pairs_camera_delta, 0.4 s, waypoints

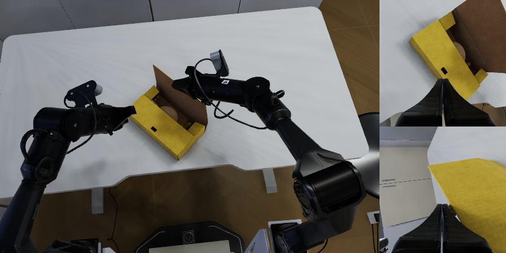R -32 -114 756, -84 -18 51, 38 48 79, 0. L -170 -20 711, 29 -7 96, 90 -32 -29, 0. Camera 854, -1 -36 -93

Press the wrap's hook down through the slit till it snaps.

R: position x=+1 y=-1 z=-4 rotation rx=+0.0 ry=+0.4 rz=+0.0 | L: position x=+0 y=+1 z=+0 rotation rx=-0.1 ry=-0.1 rz=+0.0
